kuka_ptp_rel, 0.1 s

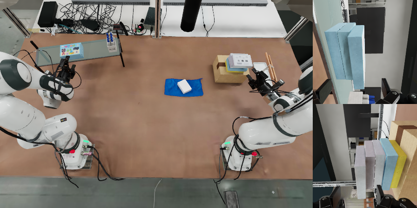R joints -1 1 -46 -164 107 93 -75, 444 -615 236, 89 45 -1, -2 0 -100, 68. L joints 24 0 -5 -165 -153 102 84, 520 584 228, 99 -13 0, 0 0 100, 88. Camera -204 25 1159, 40 -2 -91, 1 -100 2

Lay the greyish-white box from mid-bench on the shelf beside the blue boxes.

R: PTP_REL {A1 0.00, A2 -0.05, A3 -0.07, A4 0.00, A5 -0.07, A6 0.00, A7 0.01}
R: GRIP(68.3)
L: GRIP(88.7)
